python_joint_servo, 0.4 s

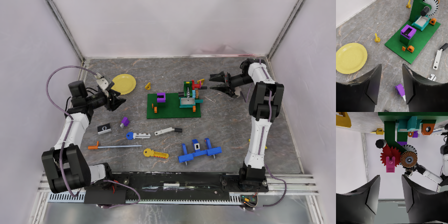R joints -7 140 117 -75 -59 79, 461 -188 121, 1 87 -50, -100 1 -2, 43. L joints 13 73 45 -6 57 30, 344 248 189, 63 -72 -30, -76 -65 -1, 40. Camera -160 0 962, 48 4 -88, 2 -100 -3
right.servo_j([-0.115, 2.449, 2.037, -1.309, -1.038, 1.376])
right.gripper.move(0.043)
left.servo_j([0.223, 1.274, 0.794, -0.111, 0.997, 0.528])
left.gripper.move(0.040)

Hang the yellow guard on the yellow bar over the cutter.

right.servo_j([-0.188, 2.192, 1.855, -1.298, -0.860, 1.100])
